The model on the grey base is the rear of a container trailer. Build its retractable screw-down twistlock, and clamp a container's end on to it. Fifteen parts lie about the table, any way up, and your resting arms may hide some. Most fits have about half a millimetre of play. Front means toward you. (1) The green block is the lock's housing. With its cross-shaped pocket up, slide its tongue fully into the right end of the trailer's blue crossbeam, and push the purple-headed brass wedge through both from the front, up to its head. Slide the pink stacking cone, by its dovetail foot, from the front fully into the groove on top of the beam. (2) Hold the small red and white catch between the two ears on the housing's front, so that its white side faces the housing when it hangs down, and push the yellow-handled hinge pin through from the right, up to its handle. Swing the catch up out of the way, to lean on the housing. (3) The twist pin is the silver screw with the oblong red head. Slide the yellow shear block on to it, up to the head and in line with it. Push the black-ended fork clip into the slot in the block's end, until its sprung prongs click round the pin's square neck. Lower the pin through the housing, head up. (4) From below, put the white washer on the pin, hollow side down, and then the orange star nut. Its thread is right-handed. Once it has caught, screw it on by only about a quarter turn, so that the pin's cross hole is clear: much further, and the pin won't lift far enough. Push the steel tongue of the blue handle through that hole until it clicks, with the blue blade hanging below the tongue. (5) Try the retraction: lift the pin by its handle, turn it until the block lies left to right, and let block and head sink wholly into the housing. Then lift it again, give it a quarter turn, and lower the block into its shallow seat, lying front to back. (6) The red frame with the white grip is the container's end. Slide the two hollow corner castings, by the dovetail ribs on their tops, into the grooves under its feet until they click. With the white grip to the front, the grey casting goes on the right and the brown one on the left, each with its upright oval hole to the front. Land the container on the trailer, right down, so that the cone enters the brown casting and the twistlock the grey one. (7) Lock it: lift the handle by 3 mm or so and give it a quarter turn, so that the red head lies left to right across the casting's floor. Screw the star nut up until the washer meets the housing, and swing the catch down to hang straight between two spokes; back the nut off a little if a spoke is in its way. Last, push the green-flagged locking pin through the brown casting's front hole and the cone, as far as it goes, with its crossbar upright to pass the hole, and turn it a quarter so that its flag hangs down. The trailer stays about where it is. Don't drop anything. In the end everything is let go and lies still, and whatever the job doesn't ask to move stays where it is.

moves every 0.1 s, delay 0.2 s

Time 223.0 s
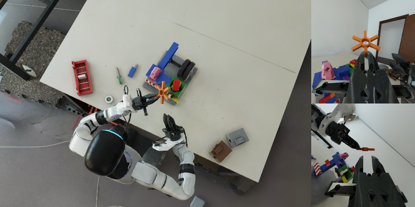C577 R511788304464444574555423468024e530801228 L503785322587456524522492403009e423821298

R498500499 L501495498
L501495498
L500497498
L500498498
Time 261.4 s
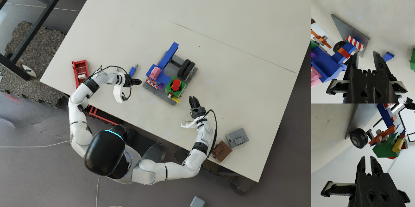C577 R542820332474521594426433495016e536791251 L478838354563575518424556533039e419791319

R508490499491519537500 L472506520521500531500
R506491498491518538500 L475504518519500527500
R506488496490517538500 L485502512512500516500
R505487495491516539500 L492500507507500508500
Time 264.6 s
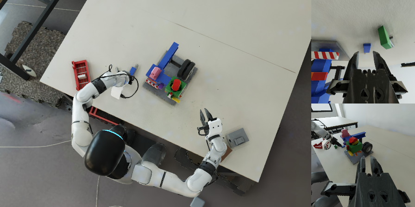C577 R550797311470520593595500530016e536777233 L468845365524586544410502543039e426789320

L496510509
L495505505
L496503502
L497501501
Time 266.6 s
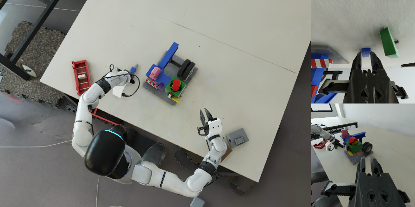C577 R550797311471520593595500530016e536777233 L468850368522586545410500543022e431791319

hold
R490510503504499503500 L500490500
R481521506507498506500 L500479500
R466531508513500513500 L505472482491506491490
R457538508515502519500 L512470463481512482490
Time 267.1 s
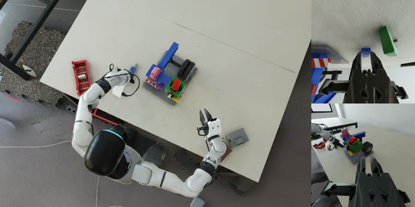C577 R548799311470518594595502530016e536779233 L468848369521586546409499542022e430790319

R450539504515508526500 L519473445475517474490
R450537501514512530500 L525476435472519471490
R452532496510515533500 L531480437473515468490
R454529494507517535500 L535483441474512467490
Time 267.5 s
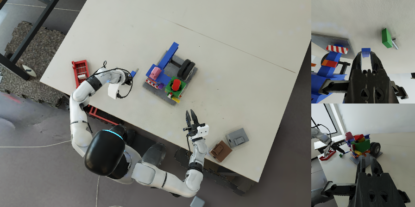C577 R535814313477495597594524524016e533794231 L469839357542588524417526550022e421786320

R460523492503515532500 L542485451475505464490
R464519493502513528500 L546485459476500462490
R476509496501506516500 L551484465477495461490
R484502498501501507500 L552483467478493461490
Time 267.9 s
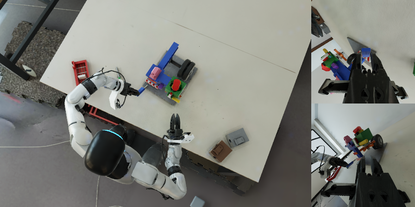C577 R521826311508485598577563504016e522811228 L483837335577563489445573541022e416793317

R489498499 L550481472479491463490
R489498499501497501500 L546480477480490465490
R488498499501497501500 L539481488483489471490
R488498499501497501500 L533485496486489477490
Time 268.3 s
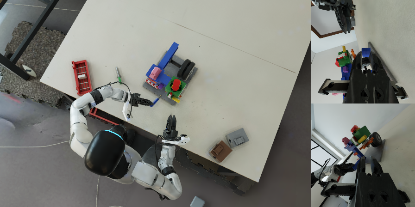C577 R520827311512485598574567501016e519814227 L499834323595527484476595517022e419804313

R491498500 L522490508491492487490
R495499500 L513494514495496494490
R498500500 L505496513498498498490
L502497504
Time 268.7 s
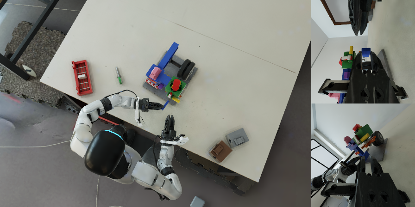C577 R517826310510484598573568503016e519814227 L510830321600502491498600503022e427811309

L500498499
L501496498
L501496498
L501497498
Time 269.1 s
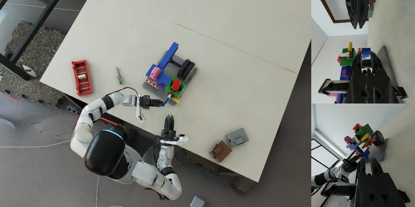C577 R517826310510484598573568504016e519814227 L511830324600502493498600502022e429810310

L501498498
L500499499
hold
hold
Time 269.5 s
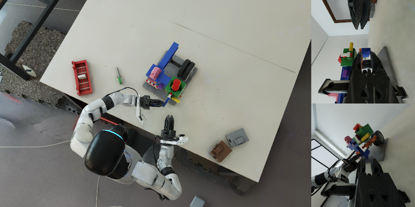C577 R517826310509484598573568504016e519814227 L511830324600501492499600501022e430810310

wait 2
L500499502500505498490
L500499502501509496490
L499504503502508499490
L497506503501503501490
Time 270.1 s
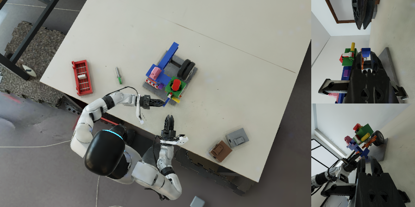C577 R517826310509484598573568504016e519814227 L512828323599497489503600500022e431809310

L497505502
L499503501
L499503501
L499503501
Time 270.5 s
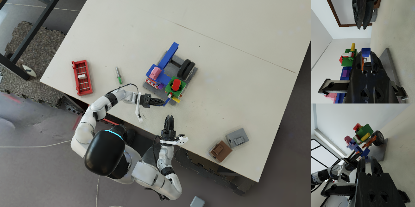C577 R517826310509484598573568504016e519814227 L512829324599496485504600500022e436807311

L499502500
hold
hold
hold
hold
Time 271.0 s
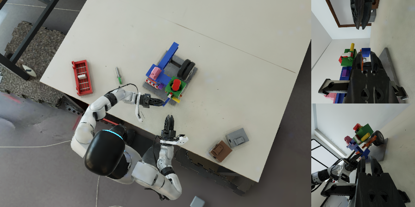C577 R517826310510484598573568504016e519814227 L511829324599497484503600501022e436807311

L501500501
L502500502
L503500504
L503501503
L502501504
L502501503
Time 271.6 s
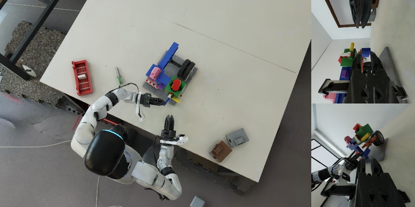C577 R517826310510484598573568504016e519814227 L512829325599497484503600502022e438806311

L502501504
L502500504
L502500506
L501499507501498501490
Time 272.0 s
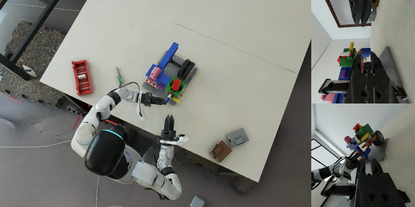C577 R517826310510484598573568504016e519814227 L513829326599497484503600501022e442804311

L500500507
L499499505e507497498
L499499505e507497498
L500499505e507498498
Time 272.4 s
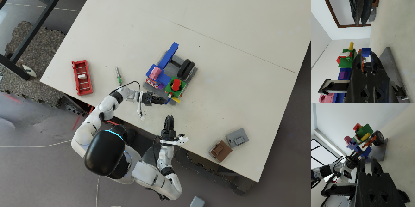C577 R517826310510484598573568504016e519814227 L514829326599498483502600501022e446803310

L500499505e508498497
L499499505e508498497
L499499504e507498497
L499499504e507498497
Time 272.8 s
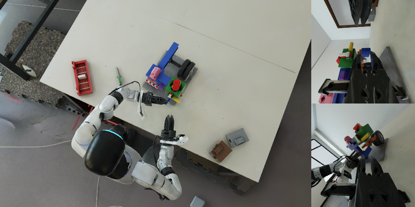C577 R517826310510484598573568504016e519814227 L514829326599499483502600501022e446803310

L499499504e507498497
L499499504e507498497
L499499503e507499497
L499499503e506499497
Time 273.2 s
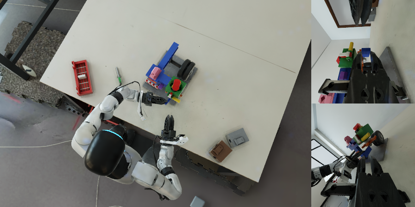C577 R517826310510484598573568504016e519814227 L514829326599498483502600501022e446803310

L500500500500500500490
hold
hold
hold
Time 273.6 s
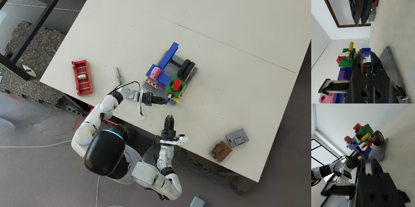C577 R517826310510484598573568504016e519814227 L514829326599498483502600501022e445803310

L501499503
L502498506501499500490
L502498508
L501497508502497499490
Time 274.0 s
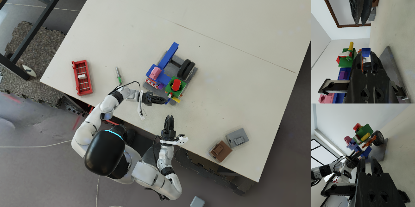C577 R517826310510484598573568504016e519814227 L514829326599499484502600501022e446803310

L500497507502498499490
L500497505
L500497504
L500497503
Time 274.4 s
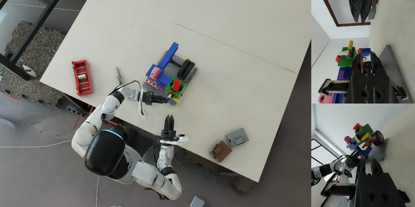C577 R517826310510484598573568504016e519814227 L515829328599499486501600502022e448802310

L500497503
L500497502
L501497502
L501497502
L501497501
L501498501
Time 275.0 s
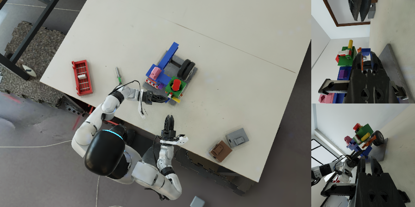C577 R517826310510484598573568504016e519814227 L514829328599500486501600503022e448802310

L501498500
hold
L500498501500500499514
L501497501500500499506
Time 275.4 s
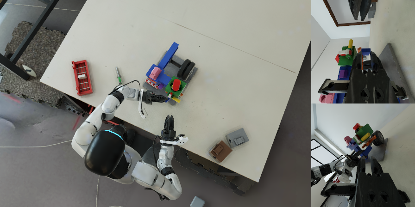C577 R517826310510484598573568504016e519814227 L514829328599500486501600503022e448802310

hold
L501511490498503505500
L501512489497503505500
L501512488497504505500
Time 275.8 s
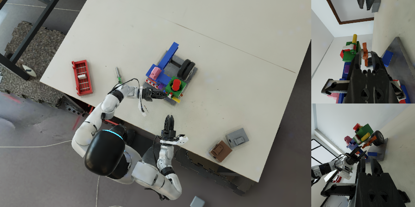C577 R517826310510484598573568504016e519814227 L514825332599495491506600507028e448801310

L500510490497503504500
L500509492498502503500
L500506495
L500503497
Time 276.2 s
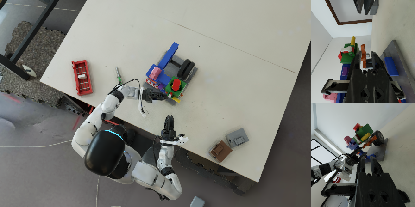C577 R517826310510484598573568504016e519814227 L515827330599498489503600504028e448802310

hold
hold
L500501499500500500471
L500500500500500500471
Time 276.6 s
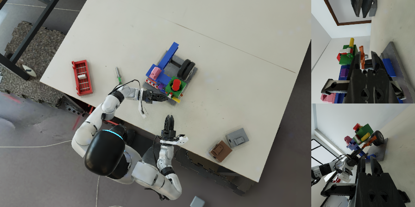C577 R517826310510484598573568504016e519814227 L515828330599498488502600504028e448802310

L500500500501500500486
hold
hold
hold
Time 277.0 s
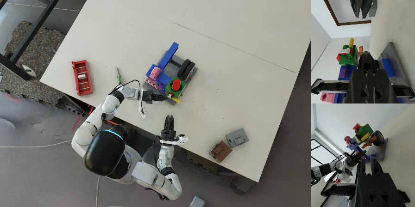C577 R517826310510484598573568504016e519814227 L515828329599499488502600504000e448802310

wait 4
L500498503
L501496505500499499500
L502495508501498498500
L501495508501498498500
L501494509500498498500
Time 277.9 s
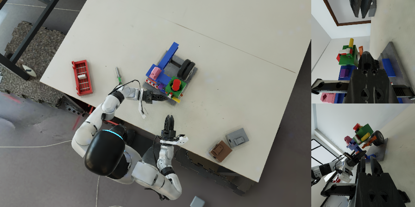C577 R517826310510484598573568504016e519814227 L515828330599499488502600505000e448802310

L501493509501497499500
L501493508500497498500
L501495505
L500496504
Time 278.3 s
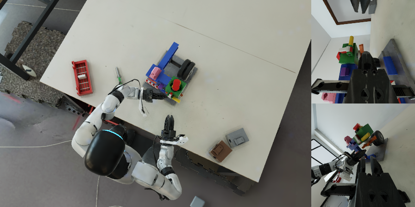C577 R517826310510484598573568504016e519814227 L515827332600499491502600506000e448802310

L500497503
L500497503
L500497503
L500498502
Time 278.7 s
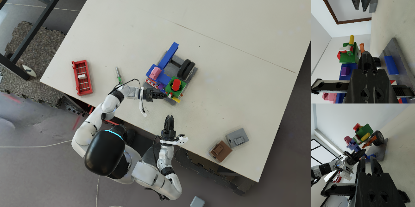C577 R517826310510484598573568504016e519814227 L515827332600498491502600506000e448802310

hold
hold
hold
hold
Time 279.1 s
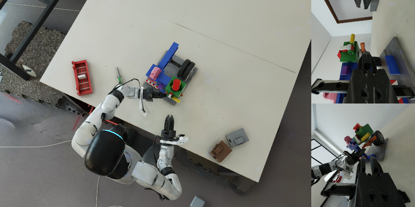C577 R517826310510484598573568504016e519814227 L515826333600497492503600506000e447801310

R500500500500500500540 L495501498500502500500
R499500500500500500540 L494500497500500500500
R499500500500500500540 L490501493
R496508512493503497535 L477503492503501504500e442504516
R493515523487506493522 L468494493505502503500
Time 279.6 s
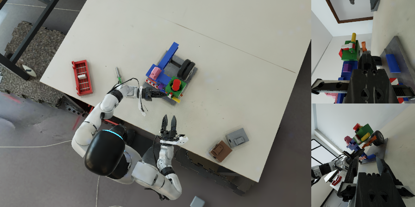C577 R517827310510484598573568504061e519814229 L512828333600499492501600505000e442801312

R486523534479510484508 L471494500507507508500
R483529538474513477500 L467499517509507514500
R484527534476515470500 L464505527510505520500
R487525528478516466500 L459509534509502523500
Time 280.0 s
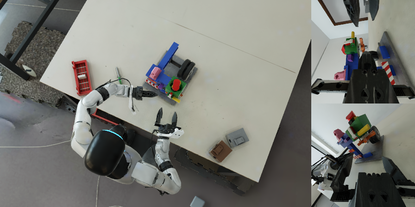C577 R513833322520503598581556481083e517817237 L500826335599509489493599515000e428798317

R493522523481515462500 L463508531507500523500
R496520523483514460500 L465508528505498522500
R506515524489509473500 L477506516502498514500
R513510527495504486500 L488505507501498507500
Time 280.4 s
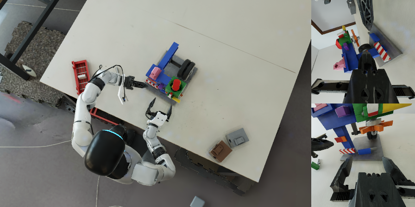C577 R510840331539513591589519459083e512821250 L490827345594532489471593524000e429791319

R513505517498501495500 L495504502500499503500
R505500509
R500498503
R499497503
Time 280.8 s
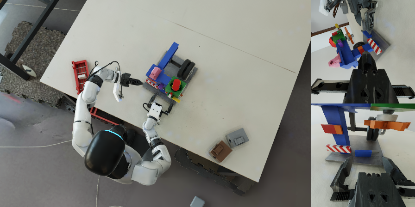C577 R513844337546512588589498454083e508821258 L485828348591541491463589524000e430789320

R499497503
R499497503
R499497502
R499498502
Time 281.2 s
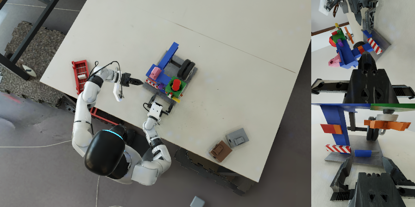C577 R513843338546512588589498454083e508821259 L485828348591540492463589524000e430789320

R499499501
hold
hold
hold
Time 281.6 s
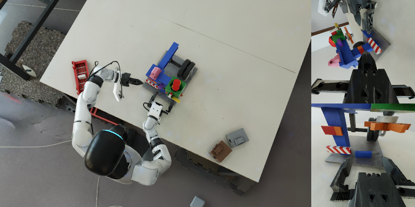C577 R513843338546511588589498454083e508821259 L485829348591541492462589525000e430789320

R501500502
R502501505
R503501506
R504501506
R504501505
R504501505
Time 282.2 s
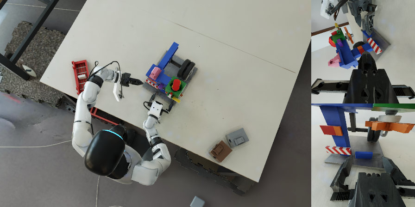C577 R513843340545511588589498455083e508821260 L485829348591541492462589525000e430789320

R504501505
R504501505
R503500505
R503500505
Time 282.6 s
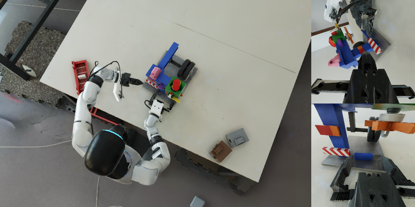C577 R514844341545511588589498454083e507820262 L485829348591541492462589525000e430789320

R503500505
R504501505
R503500503
R502500502
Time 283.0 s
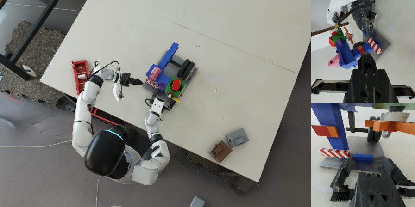C577 R515844343545511588589498454083e506820263 L485829348591541492462589525000e430789320

hold
hold
hold
hold
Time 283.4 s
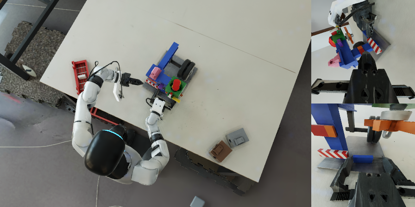C577 R516844344546512588589498454083e506820264 L485829348591541492462589525000e430789320

R500499500500500500460
R500500500500500500460
R499500500500500500460
R500500500500500500460
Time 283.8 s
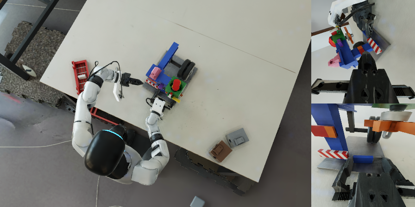C577 R516844344546511588589498454077e506820264 L485829348591541492462589525000e430789320

R500500500500500500460
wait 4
R498498495 L500495498494497496525
R496496491 L499491496488494492525
R490495483 L498483492478490484517
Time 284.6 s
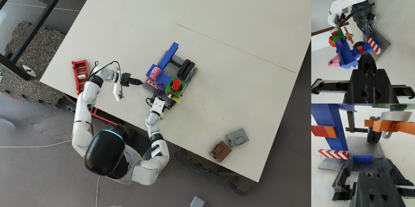C577 R516844344546512588589499454077e507820263 L485829348591541492462589523008e428790319

R487495478 L497477489472489480500
R482491470 L495470486468490477500
R478487466 L495464485468492475500
R473475476505491501490 L490459483468496473500
